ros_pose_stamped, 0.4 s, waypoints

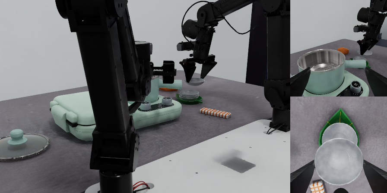R 351 -300 100, 22 0 -98, 2 -100 1, 78. L 245 30 194, 69 -72 -1, -72 -69 0, 87. Camera -440 593 361, 75 -61 -27, -63 -78 0
right_pose: {position: {x: 0.3512, y: -0.2997, z: 0.1003}, orientation: {x: 0.994, y: 0.008, z: 0.109, w: 0.003}}
right_gripper: {position: 0.0777}
left_pose: {position: {x: 0.2453, y: 0.0300, z: 0.1938}, orientation: {x: 0.653, y: -0.279, z: 0.648, w: 0.276}}
left_gripper: {position: 0.0874}

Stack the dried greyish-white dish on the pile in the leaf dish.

right_pose: {position: {x: 0.3578, y: -0.3009, z: 0.0949}, orientation: {x: 0.994, y: 0.008, z: 0.110, w: 0.004}}
right_gripper: {position: 0.0650}
left_gripper: {position: 0.0878}
